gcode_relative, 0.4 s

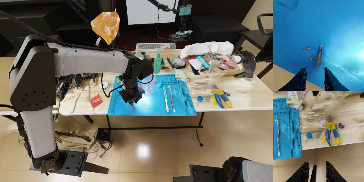R 283 -359 312, 48 -1 -88, -2 -100 0, 23. L 274 40 45, -2 2 -100, 62 -78 -3, 24. Camera -23 -31 511, 62 10 -78, 10 -99 -5

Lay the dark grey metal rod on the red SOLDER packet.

T1 G91 G1 X0.0 Y0.0 Z0.0 A0.0 B0.0 C0.0 S23.6
T2 G91 G1 X0.3 Y0.8 Z-11.5 A0.2 B-0.1 C0.9 S23.1
